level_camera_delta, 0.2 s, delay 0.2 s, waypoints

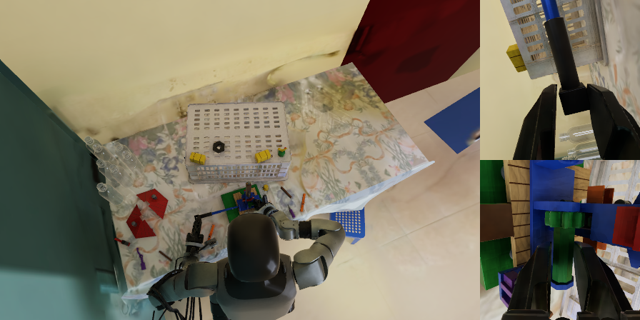R 65 1080 323, -42 71 56, -20 -67 71, 15. L -159 1085 262, 10 4 99, -28 96 -1, 23. Camera 1163, 0 90 43, 100 0 0

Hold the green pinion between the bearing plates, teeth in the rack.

R498499498500499501485 L507506491497501501477
